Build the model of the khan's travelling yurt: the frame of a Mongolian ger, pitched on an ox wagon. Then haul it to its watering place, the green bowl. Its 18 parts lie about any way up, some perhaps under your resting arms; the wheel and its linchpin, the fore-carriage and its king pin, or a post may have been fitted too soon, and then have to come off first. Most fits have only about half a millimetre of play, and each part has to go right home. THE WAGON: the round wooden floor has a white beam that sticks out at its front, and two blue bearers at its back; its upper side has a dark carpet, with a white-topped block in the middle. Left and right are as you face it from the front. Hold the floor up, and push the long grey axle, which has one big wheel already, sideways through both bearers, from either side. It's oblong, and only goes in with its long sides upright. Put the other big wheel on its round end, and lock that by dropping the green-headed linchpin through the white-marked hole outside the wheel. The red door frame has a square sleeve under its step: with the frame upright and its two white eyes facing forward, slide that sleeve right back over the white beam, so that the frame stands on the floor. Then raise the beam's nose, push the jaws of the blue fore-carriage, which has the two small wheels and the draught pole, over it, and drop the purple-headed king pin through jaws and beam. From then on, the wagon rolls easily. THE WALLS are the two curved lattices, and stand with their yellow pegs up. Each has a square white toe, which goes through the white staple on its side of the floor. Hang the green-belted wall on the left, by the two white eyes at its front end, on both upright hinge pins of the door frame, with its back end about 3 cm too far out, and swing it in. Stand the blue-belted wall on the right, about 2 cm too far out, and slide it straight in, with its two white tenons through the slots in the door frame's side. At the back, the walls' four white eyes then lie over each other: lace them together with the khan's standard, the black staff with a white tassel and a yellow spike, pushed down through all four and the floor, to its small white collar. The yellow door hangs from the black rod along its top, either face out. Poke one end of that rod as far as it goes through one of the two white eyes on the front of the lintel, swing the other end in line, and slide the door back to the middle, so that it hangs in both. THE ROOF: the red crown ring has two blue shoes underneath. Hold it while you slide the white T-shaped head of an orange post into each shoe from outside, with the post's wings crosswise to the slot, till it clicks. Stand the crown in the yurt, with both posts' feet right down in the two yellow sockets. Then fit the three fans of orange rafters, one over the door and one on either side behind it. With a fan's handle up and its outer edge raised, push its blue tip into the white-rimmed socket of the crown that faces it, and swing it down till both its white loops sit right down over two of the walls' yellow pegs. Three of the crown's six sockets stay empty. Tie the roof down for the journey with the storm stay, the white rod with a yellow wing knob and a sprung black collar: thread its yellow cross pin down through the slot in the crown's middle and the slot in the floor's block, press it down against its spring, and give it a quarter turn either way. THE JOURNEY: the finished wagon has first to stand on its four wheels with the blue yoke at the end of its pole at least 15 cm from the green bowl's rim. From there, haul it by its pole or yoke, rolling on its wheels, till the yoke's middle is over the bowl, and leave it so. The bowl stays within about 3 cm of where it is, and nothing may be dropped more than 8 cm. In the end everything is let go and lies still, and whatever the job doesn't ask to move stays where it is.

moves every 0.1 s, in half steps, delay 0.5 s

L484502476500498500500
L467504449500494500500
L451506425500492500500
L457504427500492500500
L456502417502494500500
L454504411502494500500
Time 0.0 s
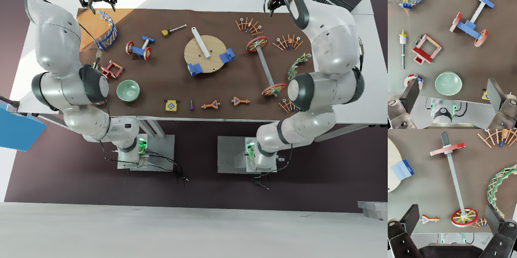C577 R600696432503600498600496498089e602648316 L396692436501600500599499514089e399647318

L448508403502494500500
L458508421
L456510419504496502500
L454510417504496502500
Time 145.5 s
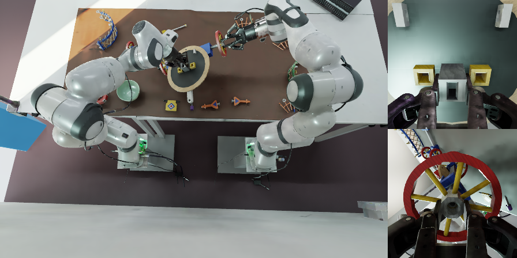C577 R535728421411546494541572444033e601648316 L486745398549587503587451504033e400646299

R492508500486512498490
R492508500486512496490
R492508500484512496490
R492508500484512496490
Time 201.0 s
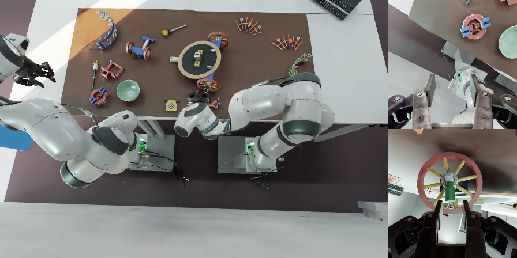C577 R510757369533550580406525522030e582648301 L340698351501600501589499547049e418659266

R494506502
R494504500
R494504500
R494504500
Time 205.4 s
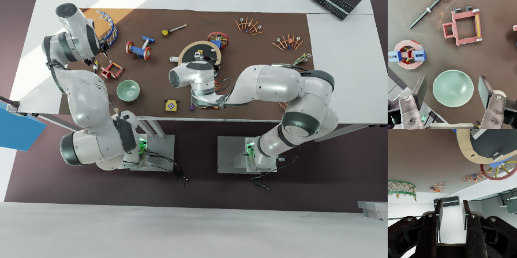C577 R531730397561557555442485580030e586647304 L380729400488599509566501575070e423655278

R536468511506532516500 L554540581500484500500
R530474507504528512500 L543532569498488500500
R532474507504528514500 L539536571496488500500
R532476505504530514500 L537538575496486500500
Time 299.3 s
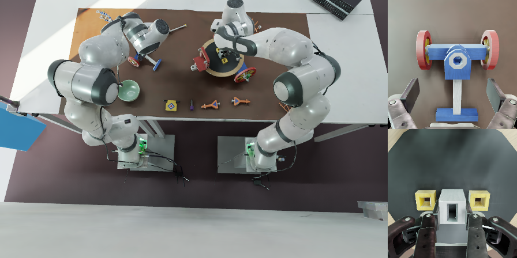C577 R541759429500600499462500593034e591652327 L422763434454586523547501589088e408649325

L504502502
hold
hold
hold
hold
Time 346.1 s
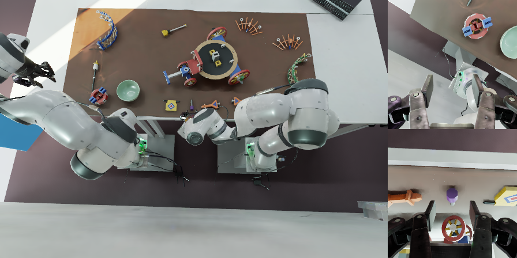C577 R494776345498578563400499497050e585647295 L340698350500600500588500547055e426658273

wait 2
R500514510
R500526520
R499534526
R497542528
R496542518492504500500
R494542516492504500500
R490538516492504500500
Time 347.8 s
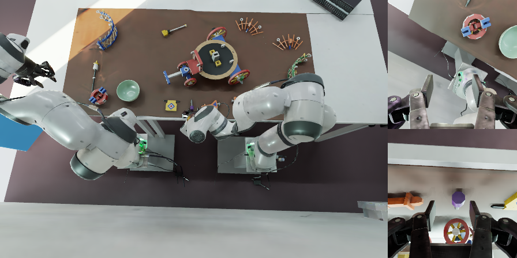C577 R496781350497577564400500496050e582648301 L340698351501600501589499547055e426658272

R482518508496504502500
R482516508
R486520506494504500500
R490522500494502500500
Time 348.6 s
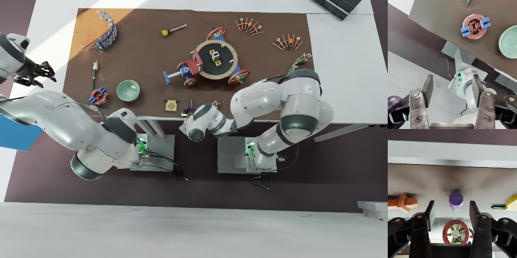C577 R494783352497577564400498498050e580649307 L340698351500600501589499547055e426658272

R502492498
R502492500
R502492500
R502492500
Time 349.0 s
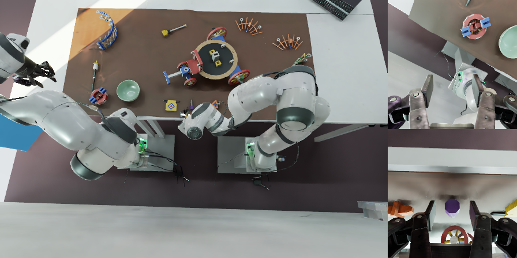C577 R494786352498579562400499498050e579650310 L340698351500600501589499547055e426658272

R502492500
R502492500
R502492500
R504492502
R504494500
R506496500
R506500498
R508502498
R506504498498500498460
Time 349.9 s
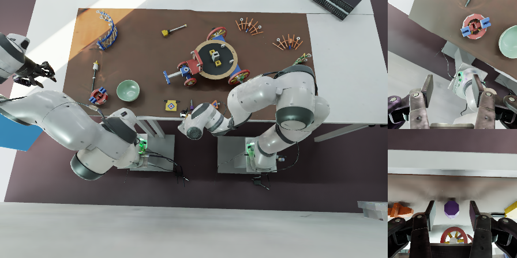C577 R493786352498578562400499498050e579650310 L340698351501600501589499547055e426658272

R504504498498500498460
R502502498498500500460
R500502498498500500469
R500502498498500500481
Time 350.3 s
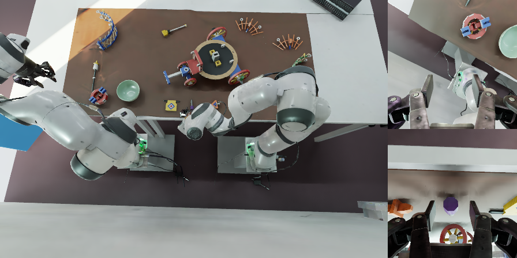C577 R493785352497578563400499498050e579650309 L340698351501600501589499546055e426658272

R500502498498500500481
R500502498498500500481
hold
R498468500500506504490
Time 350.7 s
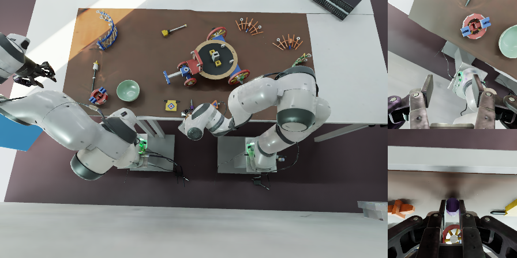C577 R494785352498578563400499498020e579650309 L340698351501600501589499546055e426658272

R496436504500510506490
R492422512502518514490
R488416522506524518490
R485432528508530524490
R485454530505536528490
R481470530501542532490
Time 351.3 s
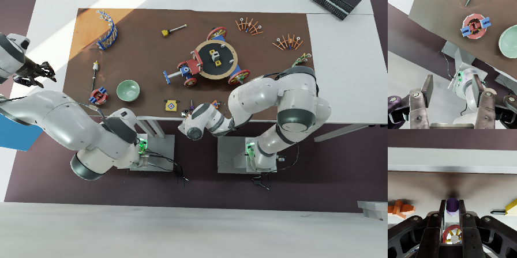C577 R494782351499579561400497503020e581649305 L340698351501600501589499546055e426658272

R479478532499544532490
R477478536499546532490
R475478538499548532490
R475480538499548532490
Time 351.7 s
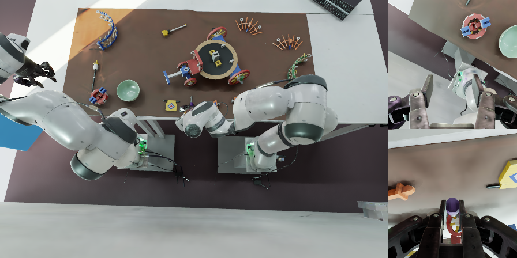C577 R493773354498576564402486514020e584648298 L340698351501600501589499546055e426658272

R475482536499548532490
R475486536497548532490
R475490536497548532490
R475492536495548532490
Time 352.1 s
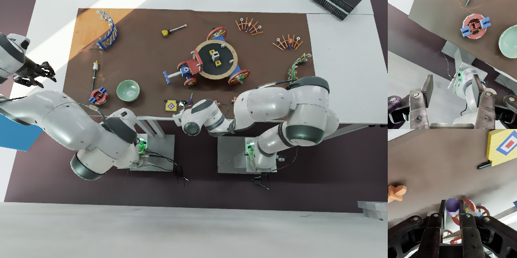C577 R491769358498575566411469533020e584647297 L340698351501600501589499546055e426658272

R475494538495546532490
R475496538495546532490
R475496540495546532490
R477494540497548532490
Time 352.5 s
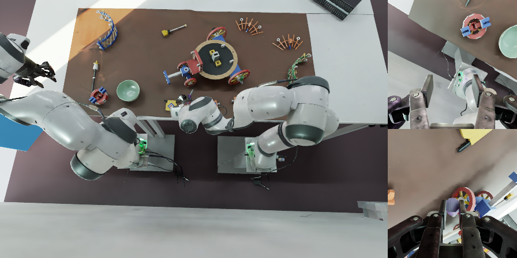C577 R489763363500573568430451552020e584647298 L340698351501600501589499546055e426658272

R477494540497548534490
R477494540497548534490
R479494540497546534490
R481494542497546532490
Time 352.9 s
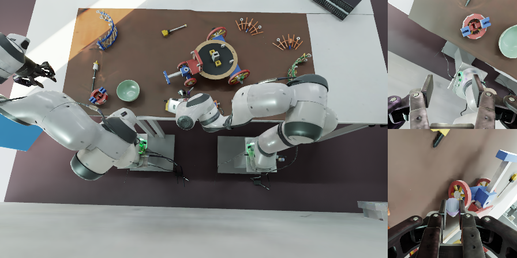C577 R487760366501573569449441563020e584648300 L340698350501600501589499546055e426658272

R481494542497546532490
R481494542497546532490
R481494542497548534490
R483494542497548534490
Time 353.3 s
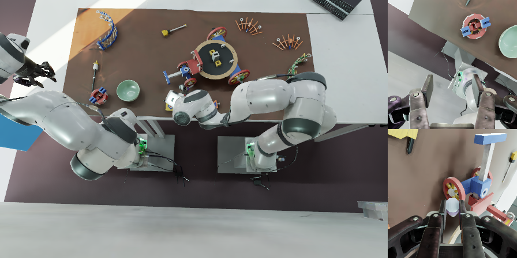C577 R486757371503572570476433570020e583648302 L340698350501600501589499546055e426658272

R485496542497548534490
R485496540499548534490
R487496540499548534490
R487496540499546532490
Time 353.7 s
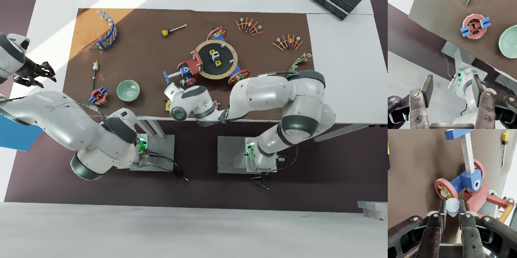C577 R485753376505571570507429571020e582648304 L340698350501600501589499546055e426658272

R487496540499546532490
R489496542497546534490
R489496542497548534490
R491496542499548534490
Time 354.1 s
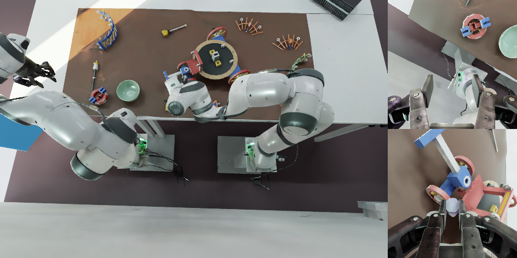C577 R484749380506570571531431565020e582649306 L340698350501600501589499546055e426658272

R491496542499548532490
R491498540499548532490
R493500540499548532490
R493500542499548534490
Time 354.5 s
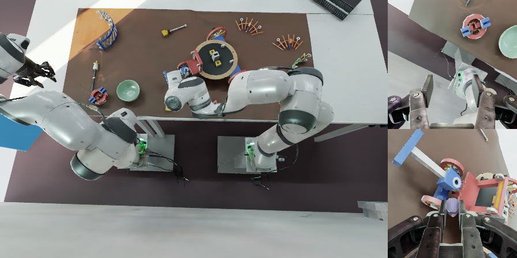C577 R484746385508570571556438555020e582649307 L340698351500600501589499546055e426658272

R495500542499546534490
R497500542501546534490
R497498542501548532490
R499498542501548532490
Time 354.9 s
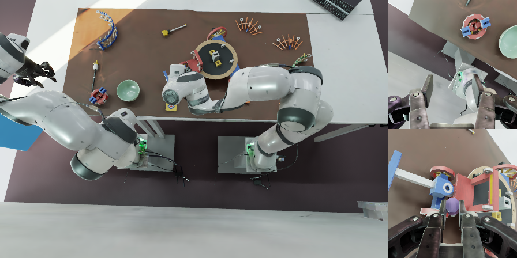C577 R485741390511569571579450536020e581649309 L340698351500600501589499546055e426658272

R497500542501548532490
R499500542501548534490
R501502542501548534490
R501504540499544530490
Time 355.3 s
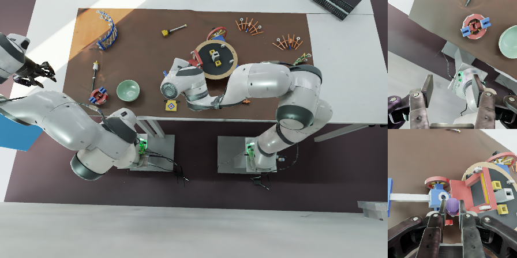C577 R485738395513569571591463519020e581649310 L340698351500600501589499546055e426658272

R501508538499540526490
R499510534498534522490
R497516526496526514490
R498526522496522510490
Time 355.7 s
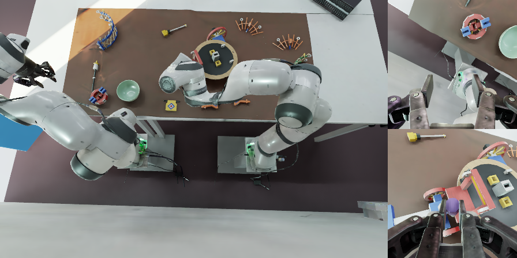C577 R486734400515569571598483495020e581650312 L340698351500600501589499546055e426658272

R498534522496522510490
R498540522498522510490
R498540524498522510490
R496534522496516506490
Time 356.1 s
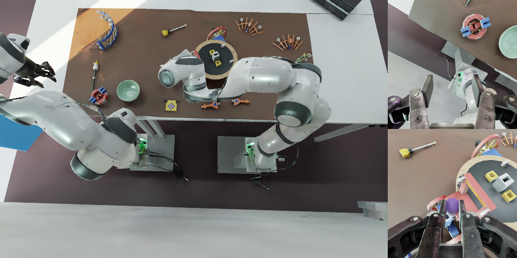C577 R487732403517569570598495482020e581650313 L340698351500600501589499546055e426658272

R494528520496512502490
R494524518496508500490
R494522516496508498490
R496522516496508498490
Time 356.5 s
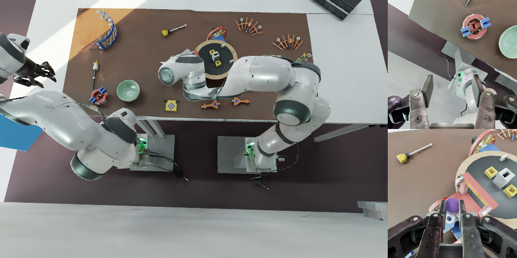C577 R488734404518570569597501474020e580650314 L340698351500600501589499546055e426658272

R496522516496508498490
R494524514496506498490
R492522512
R494516508
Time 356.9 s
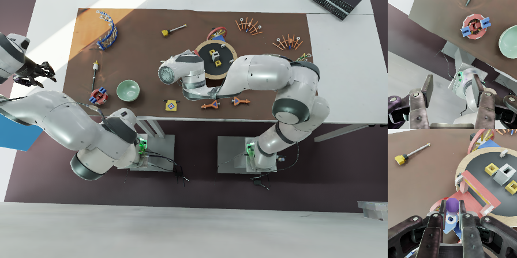C577 R488734404518570569596502472020e580651315 L340698351500600501589499546055e426658272

R496506504
R500496502
R504490500
R504488500
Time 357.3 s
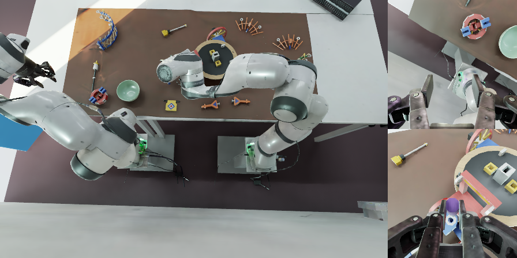C577 R488736406521571567595501470020e578652317 L340698351500600501589499546055e426658272

R506490500
R506492498
R506492498
R506494498
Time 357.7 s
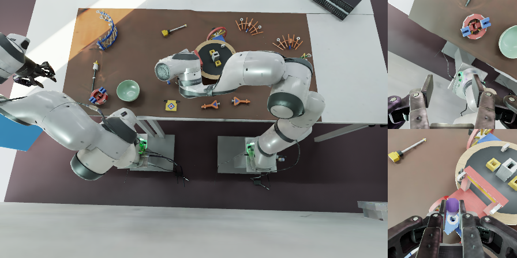C577 R487738406521572566595500469020e577653320 L340698351500600501589499546055e426658272

R506494496
R506498496
R506500496
R506504496
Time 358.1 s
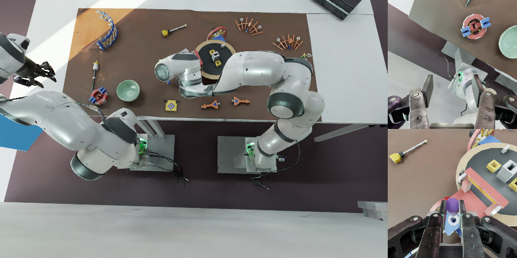C577 R486738407521572567595500469020e577653320 L340698351500600501589499546055e426658272

R506504496
R504504498
hold
hold
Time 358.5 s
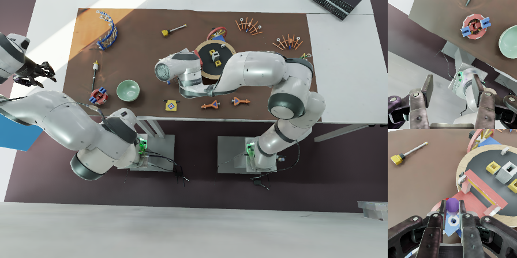C577 R487737407521571567595501469020e577653319 L340698351500600501589499546055e426658272

hold
hold
R498516500498500502490
R498530500496500504490
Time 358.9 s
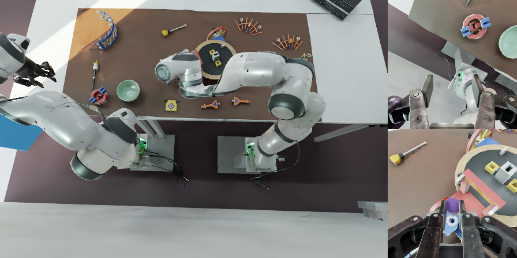C577 R487737406522571567595500469020e577653319 L340698351500600501588499547055e426658272

R498534500494498504490
R496538502494498504490
R494536504494498504490
R492534504494500504490
R490530504494500504490
R488532506494500504490
R486534506494498504490
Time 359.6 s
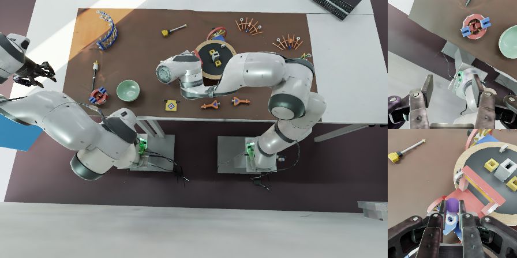C577 R488740406521572567595500470020e578653319 L340698351500600501588499547055e426658272

R484538506496498504490
R484534508
R484526508
R484520510
